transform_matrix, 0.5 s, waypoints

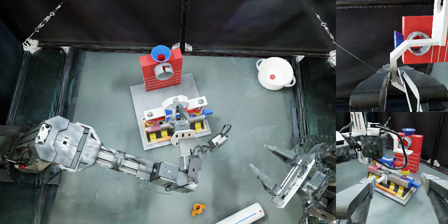R -21 -210 220, 60 80 4, 80 -61 4, 59. L 121 17 230, 99 13 -1, -1 -3 -100, 8. Camera -180 24 943, 36 2 -93, 5 -100 0
right matrix: -0.057 0.795 0.604 -0.021 -0.010 -0.605 0.796 -0.210 0.998 0.039 0.042 0.220; gripper: 0.059
left matrix: 0.128 -0.009 0.992 0.121 -0.991 -0.033 0.128 0.017 0.032 -0.999 -0.013 0.230; gripper: 0.008

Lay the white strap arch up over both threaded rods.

right matrix: -0.056 0.795 0.604 -0.021 -0.011 -0.606 0.796 -0.210 0.998 0.038 0.042 0.220; gripper: 0.060
left matrix: 0.123 -0.018 0.992 0.122 -0.992 -0.031 0.122 0.016 0.028 -0.999 -0.022 0.232; gripper: 0.000
